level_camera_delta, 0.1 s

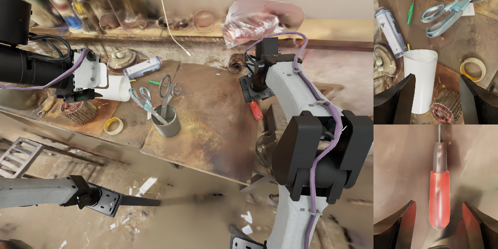R 213 516 391, 9 89 46, 98 -16 12, 52. L -270 254 281, 40 79 47, -7 53 -84, 48. Camera 590, -12 86 49, 99 14 0

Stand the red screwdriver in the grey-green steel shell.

R504499509503499496500 L495463481490502470501
